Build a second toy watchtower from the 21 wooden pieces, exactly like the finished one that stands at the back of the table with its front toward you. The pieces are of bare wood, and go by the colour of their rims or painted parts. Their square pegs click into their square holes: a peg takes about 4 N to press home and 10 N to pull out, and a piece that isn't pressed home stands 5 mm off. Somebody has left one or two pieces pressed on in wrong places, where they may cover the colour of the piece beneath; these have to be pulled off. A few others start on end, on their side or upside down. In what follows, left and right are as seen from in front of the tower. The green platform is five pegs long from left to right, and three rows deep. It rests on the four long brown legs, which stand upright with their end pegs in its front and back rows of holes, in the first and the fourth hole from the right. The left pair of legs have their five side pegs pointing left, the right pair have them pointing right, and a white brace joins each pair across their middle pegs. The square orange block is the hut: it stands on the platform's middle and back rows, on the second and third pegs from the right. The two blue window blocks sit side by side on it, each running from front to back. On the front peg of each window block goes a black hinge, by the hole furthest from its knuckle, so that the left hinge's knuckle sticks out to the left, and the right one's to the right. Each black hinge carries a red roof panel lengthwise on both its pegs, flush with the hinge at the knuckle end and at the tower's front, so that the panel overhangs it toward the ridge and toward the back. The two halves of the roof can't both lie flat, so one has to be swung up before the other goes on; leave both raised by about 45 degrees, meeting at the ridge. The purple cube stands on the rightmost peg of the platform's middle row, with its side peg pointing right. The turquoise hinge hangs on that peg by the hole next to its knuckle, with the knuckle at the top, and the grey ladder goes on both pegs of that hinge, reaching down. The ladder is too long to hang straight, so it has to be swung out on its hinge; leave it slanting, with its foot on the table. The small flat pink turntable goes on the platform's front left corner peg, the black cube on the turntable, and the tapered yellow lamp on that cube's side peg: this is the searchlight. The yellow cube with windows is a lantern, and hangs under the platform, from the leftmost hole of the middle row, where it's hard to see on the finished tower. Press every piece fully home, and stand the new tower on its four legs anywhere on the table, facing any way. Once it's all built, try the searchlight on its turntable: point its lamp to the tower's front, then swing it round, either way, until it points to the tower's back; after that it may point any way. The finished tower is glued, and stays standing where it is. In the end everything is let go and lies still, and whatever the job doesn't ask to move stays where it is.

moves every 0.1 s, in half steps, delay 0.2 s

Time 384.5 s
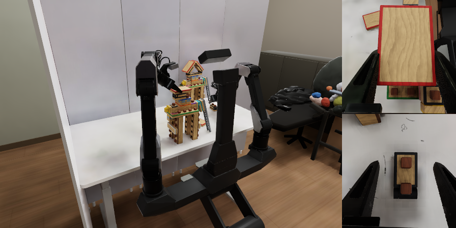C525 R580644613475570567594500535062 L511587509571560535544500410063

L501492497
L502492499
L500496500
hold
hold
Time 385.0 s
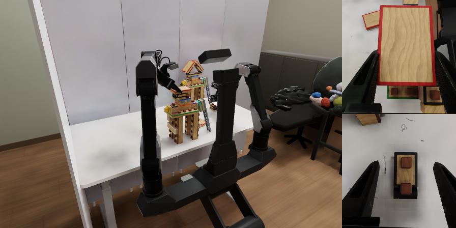C525 R580644613475570567594500535062 L511587509571561535544500410063

hold
hold
hold
hold
hold
hold
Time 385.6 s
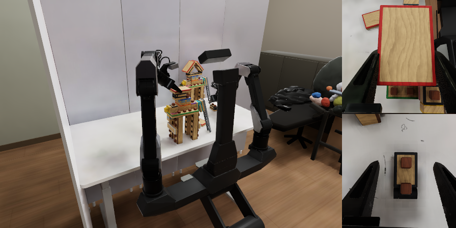C525 R580644613475570567594500535062 L511587509571561535544499410063

L502502499
L503506501499500498490
L497500499506500487490
L493492498512500475490
L490492495517500469490
L490492495516500467490
L491494492516500467490
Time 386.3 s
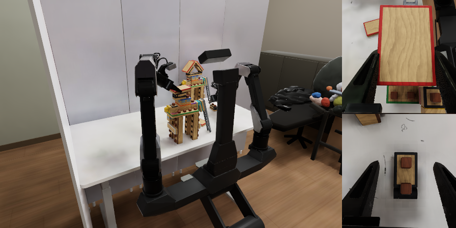C525 R580644613475570567594500535062 L511586509577551538544500410063

L489496493516498467490
L491496492517500469490
L490496491517500469490
L490498491517500469490
L490500489519502468490
